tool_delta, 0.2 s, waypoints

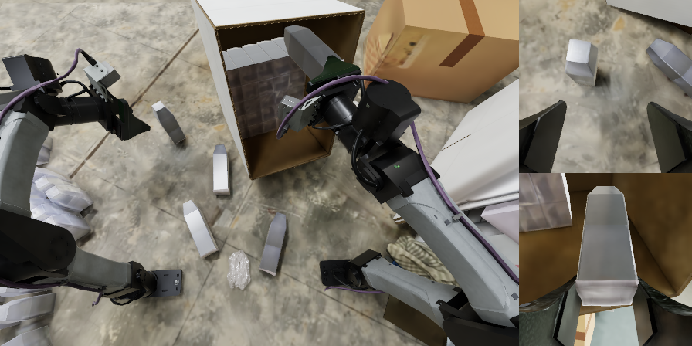R 150 335 363, -38 11 92, -4 -99 10, 49. L -328 500 362, 60 56 57, 73 -8 -68, 87. Camera 728, 2 93 37, 100 -3 0

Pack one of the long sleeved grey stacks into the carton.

R499500499499499500458 L469465522506494509500
